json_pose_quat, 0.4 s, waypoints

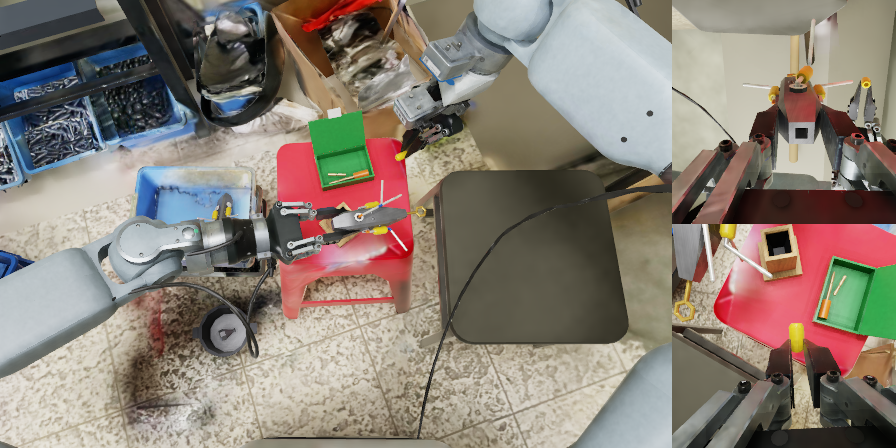R 512 -103 560, -19 32 -93, 85 53 2, 10. L 390 -9 566, 21 -95 -21, 98 22 0, 29. Camera 154 3 1285, 31 1 -95, 0 -100 -1
{"right": {"position": [0.512, -0.103, 0.560], "rotation": [0.162, -0.473, -0.860, -0.099], "gripper": 0.010}, "left": {"position": [0.390, -0.009, 0.566], "rotation": [0.489, 0.487, 0.608, -0.393], "gripper": 0.029}}

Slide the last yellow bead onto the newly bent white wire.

{"right": {"position": [0.479, -0.124, 0.570], "rotation": [0.176, -0.476, -0.855, -0.102], "gripper": 0.000}, "left": {"rotation": [0.490, 0.486, 0.608, -0.392], "gripper": 0.000}}
